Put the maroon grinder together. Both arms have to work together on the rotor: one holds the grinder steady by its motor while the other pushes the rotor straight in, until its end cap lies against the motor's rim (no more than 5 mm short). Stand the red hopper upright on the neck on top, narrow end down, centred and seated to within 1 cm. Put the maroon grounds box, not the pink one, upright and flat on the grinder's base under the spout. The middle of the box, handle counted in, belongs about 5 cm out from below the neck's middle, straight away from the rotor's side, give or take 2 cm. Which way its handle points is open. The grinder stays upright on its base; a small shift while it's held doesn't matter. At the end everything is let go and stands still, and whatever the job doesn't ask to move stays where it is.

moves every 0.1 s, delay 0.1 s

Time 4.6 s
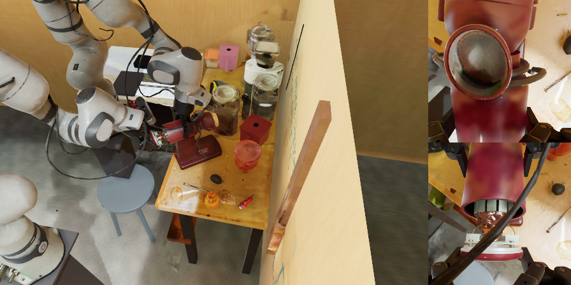C551 R442728436542588521545500411076e360593367 L468727448485599492544500410083e390586476

R500497498498500503490
R500493498496500507490
R501490498495500509490
R504489500496500509490
R508493503499500504490
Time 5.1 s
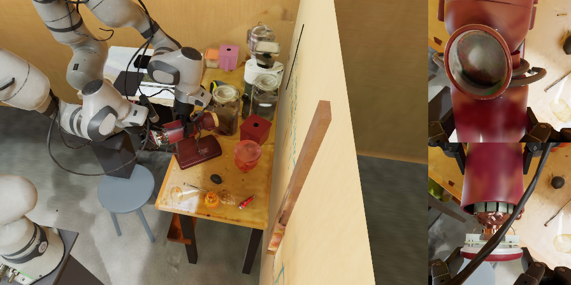C551 R442726435532593516545500411076e364591362 L468727448485599492544500410083e390586476

R511495506
R511497506
R510496505
R510496504
R509496504
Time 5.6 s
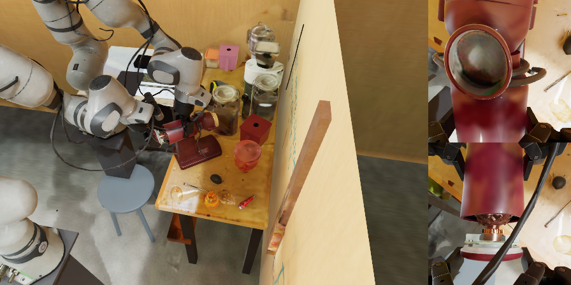C551 R444726436531594516545500411076e366592362 L468727448485599492544500410083e390586476

R509496504
R509496504
R509496504
R510496504
R510496504
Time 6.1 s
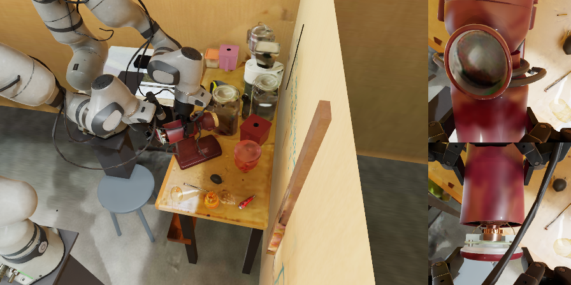C551 R446726437531594516545500411076e366592363 L468727448485599492544500410083e390586476

R509497504
R509497504
R509497504
R509496504
R509496504
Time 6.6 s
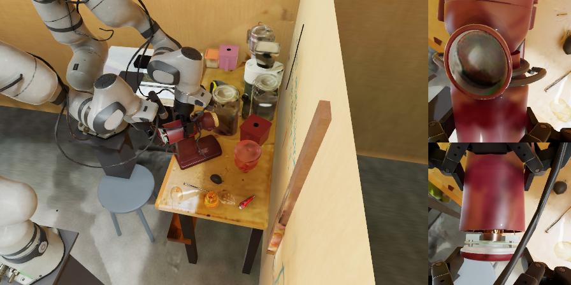C551 R448726438531594516545500411076e366593365 L468727448485599492544500410083e390586476

R509497504
R510497504
R509497503
R509497503
R509497503
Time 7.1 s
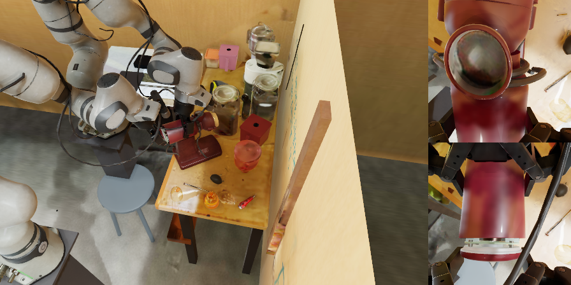C551 R449726439531594516545500411076e367593366 L468727448485599492544500410083e390586476

R510497504
R510497504
R509496504
R507496503
R507496503
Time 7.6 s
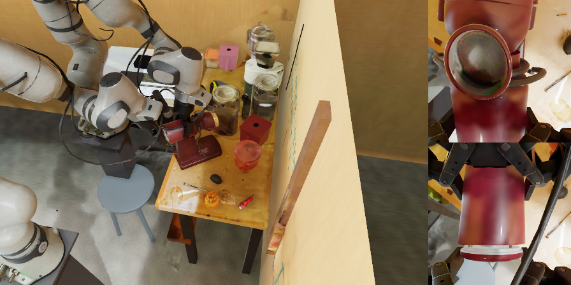C551 R451726440531594515545500411076e367594367 L468727449485599492544500410083e390586476

R506496502
R504497501
R504498501501500498490
R504499501502500496490
R504499502502500497490
R504499502
R504498502
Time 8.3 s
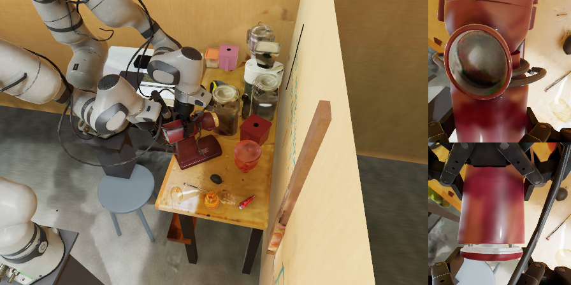C551 R451726440533593517545501411076e367594367 L468727449485599492544500410083e390586476

R504498502
R504498502
R504498502
R504498502
R504498502
R504498502
R504498502
R504499502
R504499502
R504498502
R504498502
R504499502
R504498502500501499514 L499500499500500500514
R504498502500501499512 L499500499500500500505
R504498502500501499512 L499500499500500500505
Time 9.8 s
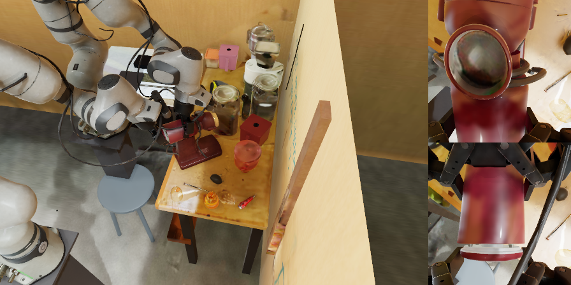C551 R452726440533593517545500411082e367594367 L468727448484598492546500411086e390586476

R501499501500499499506
R498499501 L504500500
L502500500
R488496495 L502486501
R478493490 L502472500
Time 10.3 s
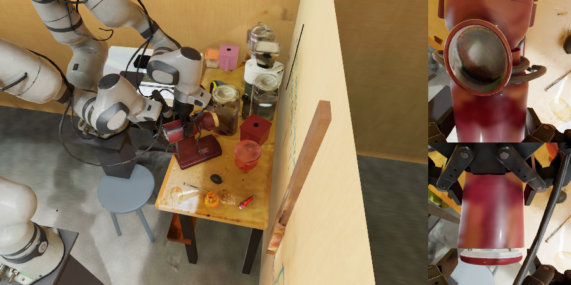C551 R451725440534593517545500411088e367593364 L468726448485599492544500410088e387586476

R480489477501497500500 L500457500
R494487472501494499500 L498453500
R503492476501495499500 L498473501
R506494481501494499500 L499480507499504498500
R511494481500493498500 L500493507499504498500
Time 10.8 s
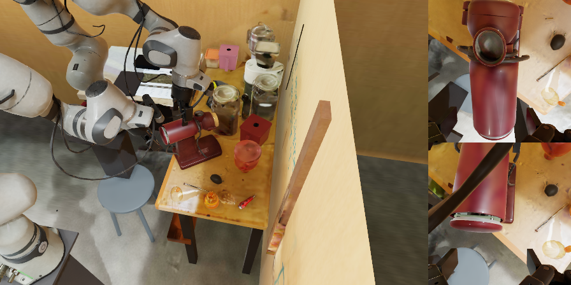C551 R447721430533592520552500414088e371589349 L468709449485599492543499410088e374587477

R520492463501489498500 L500481511499505496500
R532490453504484497500 L499484515497513491500
R538488453506482495500 L499488520495519485500
R535496465508480494500 L497497525494520483500
R538497472510480492500 L498500524494521484500
